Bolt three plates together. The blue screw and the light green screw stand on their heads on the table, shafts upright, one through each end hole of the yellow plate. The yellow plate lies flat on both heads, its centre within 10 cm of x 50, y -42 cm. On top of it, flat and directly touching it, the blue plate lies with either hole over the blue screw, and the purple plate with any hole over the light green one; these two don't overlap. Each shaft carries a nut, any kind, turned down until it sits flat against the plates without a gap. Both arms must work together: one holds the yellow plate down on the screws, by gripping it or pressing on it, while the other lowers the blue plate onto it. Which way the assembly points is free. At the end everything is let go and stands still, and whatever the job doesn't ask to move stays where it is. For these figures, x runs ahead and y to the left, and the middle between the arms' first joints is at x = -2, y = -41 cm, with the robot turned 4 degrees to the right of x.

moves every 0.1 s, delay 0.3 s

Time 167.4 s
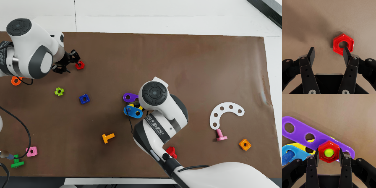C581 R513684266499600503600501501044e579572176 L414686314500600500574500567059e399587199

R505504492497579501490
R505504491497579501490
R504504491497579501490
R504504490497579501490
R504504490497579502490
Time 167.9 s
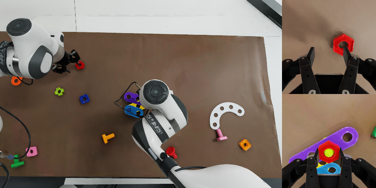C581 R513685267500600503554502416044e576572174 L414686314500600500574500567059e399587199

R503504490497566502490
R503504490497552502490
R502504490497533501490
R502504491497519501490
R501504491497511501490
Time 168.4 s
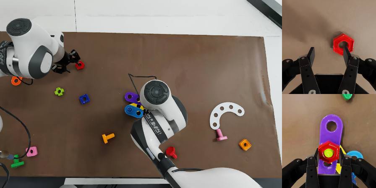C581 R513685267501600502467503406044e574572173 L414686314500600500574500567059e399587199

R501504491497507501490
R501504491498505501490
R501504491498505501490
R501504491498504501490
R501504491498502500490
